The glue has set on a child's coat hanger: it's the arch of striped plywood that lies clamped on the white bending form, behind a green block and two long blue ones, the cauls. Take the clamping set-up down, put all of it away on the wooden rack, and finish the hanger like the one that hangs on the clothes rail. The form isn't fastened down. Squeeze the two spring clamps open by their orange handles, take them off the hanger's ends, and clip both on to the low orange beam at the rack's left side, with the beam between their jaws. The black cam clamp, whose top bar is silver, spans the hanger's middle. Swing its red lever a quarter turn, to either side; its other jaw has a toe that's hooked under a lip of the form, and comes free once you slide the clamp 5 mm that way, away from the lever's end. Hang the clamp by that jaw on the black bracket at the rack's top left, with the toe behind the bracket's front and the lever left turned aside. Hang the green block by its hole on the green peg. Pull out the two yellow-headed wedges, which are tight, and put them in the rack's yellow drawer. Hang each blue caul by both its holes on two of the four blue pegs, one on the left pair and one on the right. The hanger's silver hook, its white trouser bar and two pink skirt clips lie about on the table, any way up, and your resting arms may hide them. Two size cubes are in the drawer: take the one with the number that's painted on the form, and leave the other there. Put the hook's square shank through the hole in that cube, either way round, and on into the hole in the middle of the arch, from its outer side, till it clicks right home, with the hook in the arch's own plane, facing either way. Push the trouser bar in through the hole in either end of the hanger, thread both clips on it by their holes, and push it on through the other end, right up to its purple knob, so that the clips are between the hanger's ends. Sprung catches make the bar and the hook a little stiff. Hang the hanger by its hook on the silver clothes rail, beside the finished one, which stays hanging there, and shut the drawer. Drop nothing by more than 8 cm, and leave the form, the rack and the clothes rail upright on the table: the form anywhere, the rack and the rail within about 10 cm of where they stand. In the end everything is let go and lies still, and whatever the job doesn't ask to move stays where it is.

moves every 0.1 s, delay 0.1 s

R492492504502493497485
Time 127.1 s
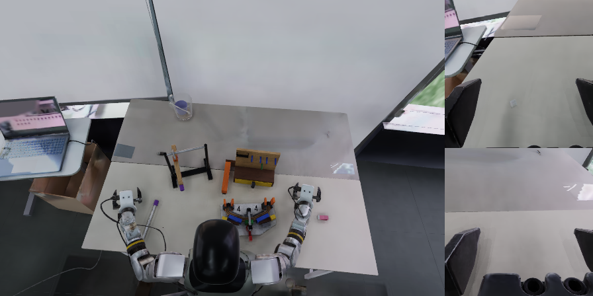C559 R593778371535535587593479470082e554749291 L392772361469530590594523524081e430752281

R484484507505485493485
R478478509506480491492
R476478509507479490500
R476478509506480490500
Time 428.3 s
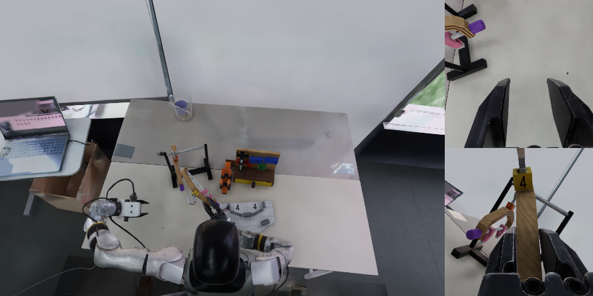C559 R479748344443470576578451539018e548750296 L425751334567569526501534406031e413705287

R502500512481504515490
R499498513481505514490
R497500513480505513490
R495501514478506510490
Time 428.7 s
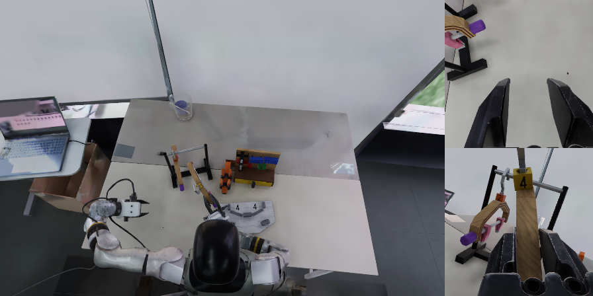C559 R480748351455481587588477541018e544753294 L425751334567569526501534406031e413705287

R494501515478506508490
R491500517477507504490
R488498519478507502490
R487499518479507500490
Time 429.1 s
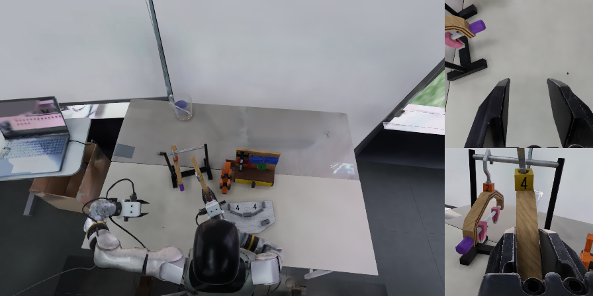C559 R477747357463499593593492537018e537754296 L425751334567569526501534406031e413705287

R489502516481506498490
R491502513484505497490
R495503507490503497490
R496504505492502498490
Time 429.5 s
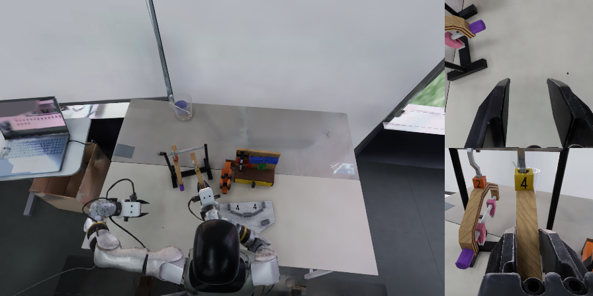C559 R474746362470517594595497531018e529753301 L425751334567569526501534406031e413705287

R495502505493502498490
R491499506493501499490
R492500505493501499490
R493501505493502499490
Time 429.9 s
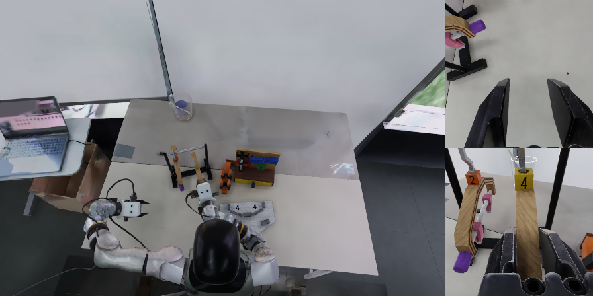C559 R473747364473525593596498528018e524751304 L425751334567569526501534406031e413705287

R493500505493502499490
R494500503495501499490
R496501500497500499490
R496501498
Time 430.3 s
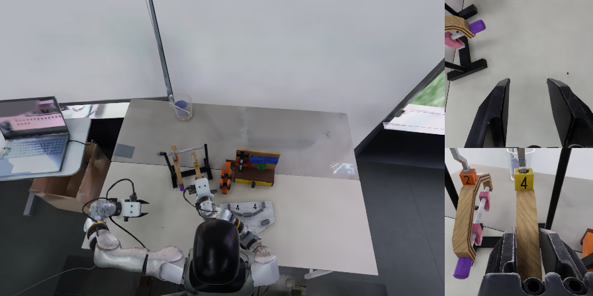C559 R473747366476532592597499525018e521749305 L425751334567569526501534406031e413705287

R494499498
R494498498
R494498498
R495499498
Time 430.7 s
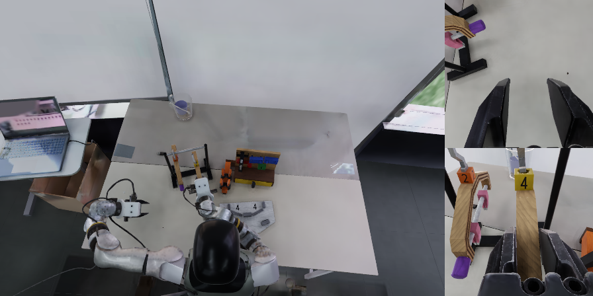C559 R473747366476532592597499525018e521749306 L425751334567569526501534406031e413705287

R497500498
R498500499
hold
hold
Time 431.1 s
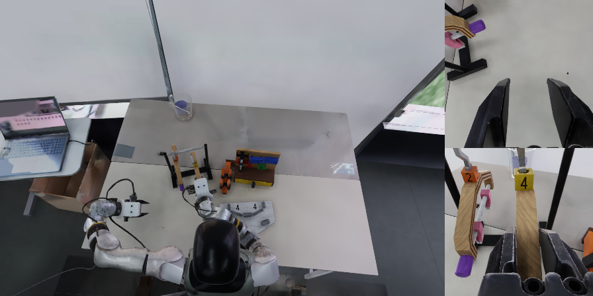C559 R472747366475532592597499526018e520749306 L425751334567569526501534406031e413705287

hold
R499498508501499501490
R498496516
R499497520502500501490
R502499521
R501501518
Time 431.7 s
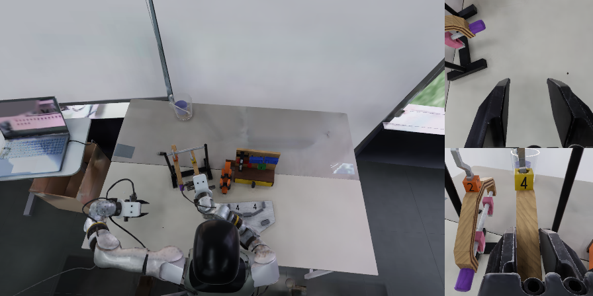C559 R470746371473530591596500528018e520747308 L425751334567569526501534406031e413705287

R501501517
R501504514
R500505513
R501507510
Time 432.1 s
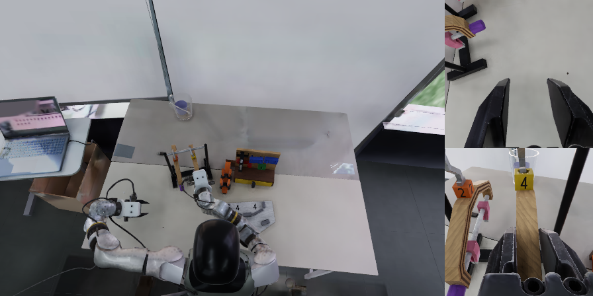C559 R470747375474531592596500528018e519745310 L425751334567569526501534406031e413705287

R501507508
R501505506
R500506504
R501507502
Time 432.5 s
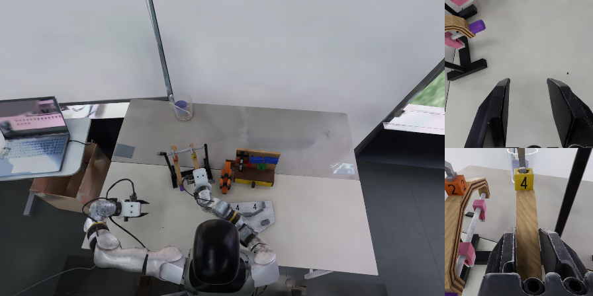C559 R470750378474530592596500527018e519745310 L425751334567569526501534406031e413705287

R501508502
R502506501
R502502501
hold
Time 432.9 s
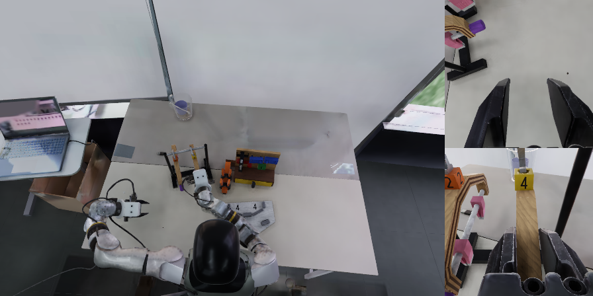C559 R470752378474530592596500527018e519746309 L425751334567569526501534406031e413705287

hold
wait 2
R501501501
R501502501
R501502501500500500518
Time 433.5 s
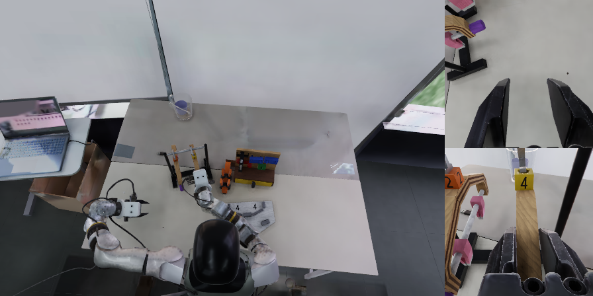C559 R470752378474530592596500527018e519746309 L425751334567569526501534406031e413705287

R501502500500500500518
R501502500500500500514
R501502500
hold
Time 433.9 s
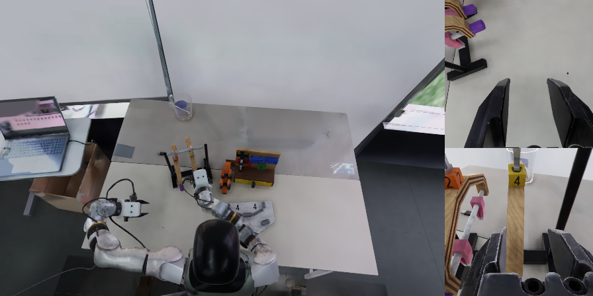C559 R470752378474529592596500527035e519746309 L425751334567569526501534406031e413705287

hold
hold
R502499492
R505496484
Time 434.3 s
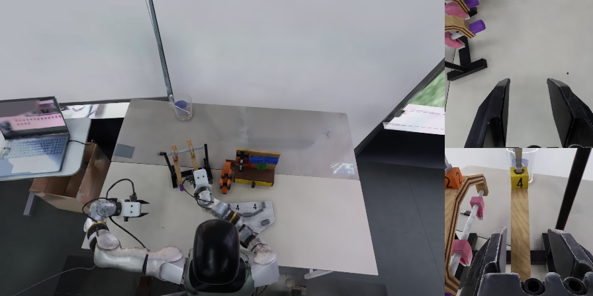C559 R470752377474529592596500527035e520747308 L425751334567569526501534406031e413705287

R506493478
R505492476
R507493472
R509495472
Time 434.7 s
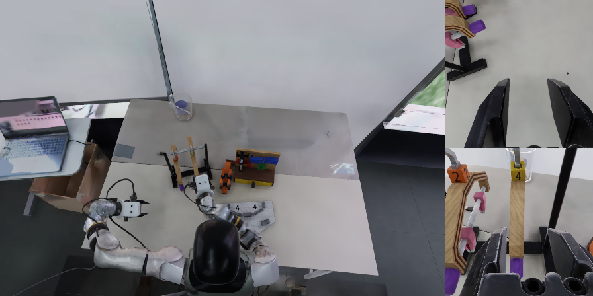C559 R473750369475529592596500527035e522749305 L425751334567569526501534406031e413705287

R508495474
R503496484
R503498487
R504500488
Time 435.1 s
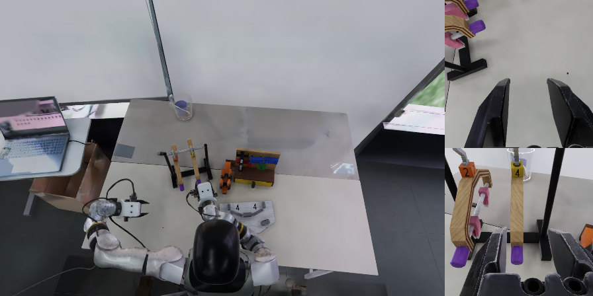C559 R475748363474528592596500527035e525752302 L425751334567569526501534406031e413705287

R504500487
R503500488
R503501489
R503501490
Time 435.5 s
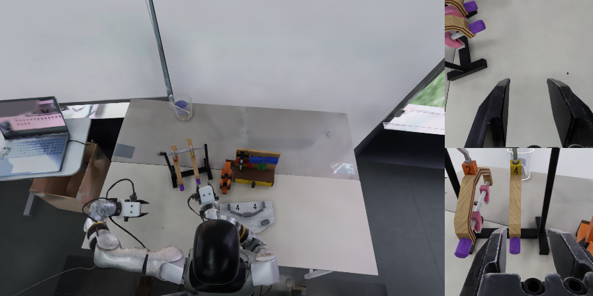C559 R477748359474528592596500527035e526753300 L425751334567569526501534406031e413705287

R503501491
R503501491
R502501493
R500502495
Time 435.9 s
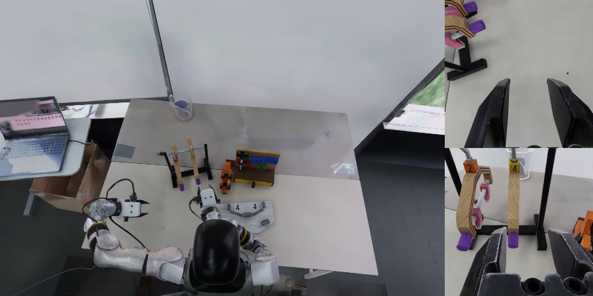C559 R478747357474528592596500527035e527754299 L425751334567569526501534406031e413705287

R499503498
R500503498
R500503499
R500503499
R500502499
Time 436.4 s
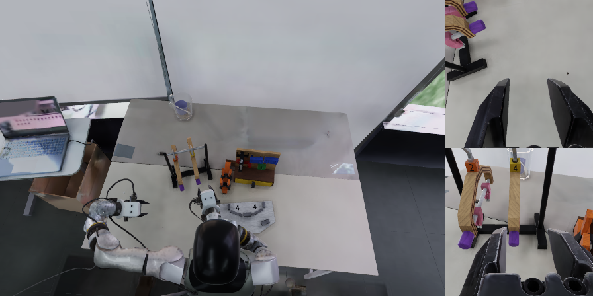C559 R477748356474528592596500528035e527754299 L425751334567569526501534406031e413705287

hold
hold
hold
hold
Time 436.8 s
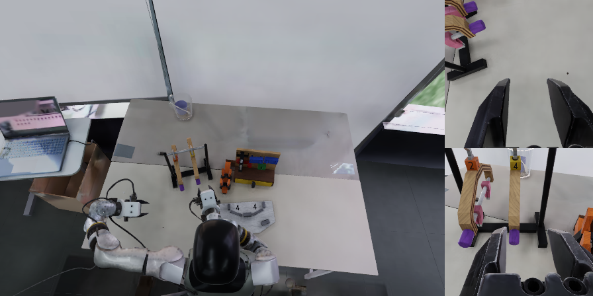C559 R478748356474529592596500528035e527754299 L425751334567569526501534406031e413705287

hold
hold
hold
hold
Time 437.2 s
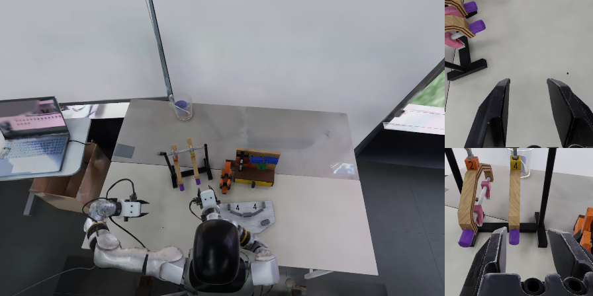C559 R478748356474529592596500528035e527754299 L425751334567569526501534406031e413705287

hold
hold
hold
hold
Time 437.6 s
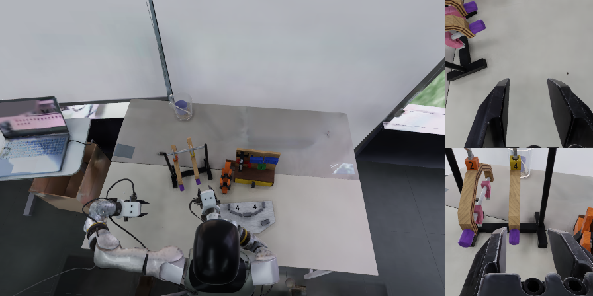C559 R478748356474529592596500528035e527754299 L425751334567569526501534406031e413705287

hold
hold
hold
hold
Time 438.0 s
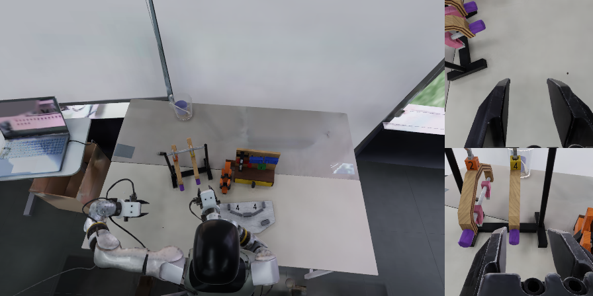C559 R478748356474529592596500528035e527754299 L425751334567569526501534406031e413705287

done
